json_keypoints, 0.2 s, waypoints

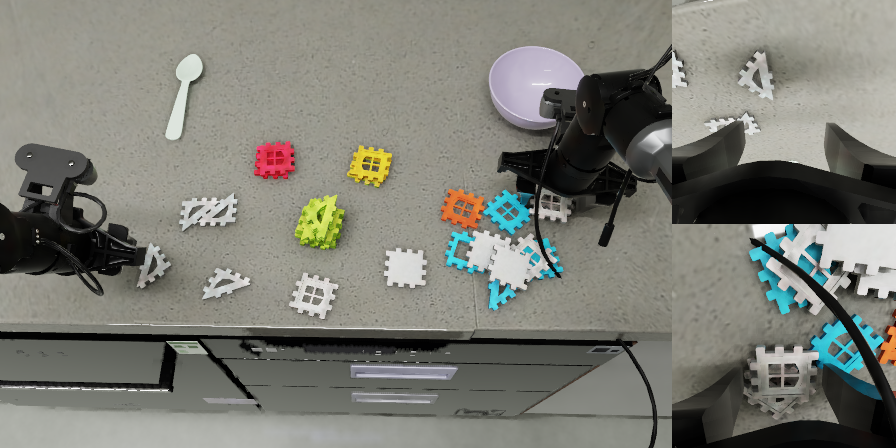R 387 -266 26, 8 5 -100, 18 98 6, 65. L 288 299 90, 43 -13 -89, 19 98 -5, 62. Camera 4 -5 715, 45 4 -89, 2 -100 -3
{"right": {"points": [378.2, -271.8, 145.1, 379.5, -307.9, 23.0, 394.9, -224.2, 28.2]}, "left": {"points": [236.4, 315.0, 197.2, 296.3, 339.3, 88.2, 280.4, 259.4, 92.2]}}

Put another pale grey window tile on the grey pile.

{"right": {"points": [377.8, -270.6, 144.6, 380.3, -306.2, 22.9, 394.6, -225.4, 27.3]}, "left": {"points": [236.6, 313.9, 197.3, 296.6, 339.4, 88.6, 281.0, 259.4, 91.8]}}
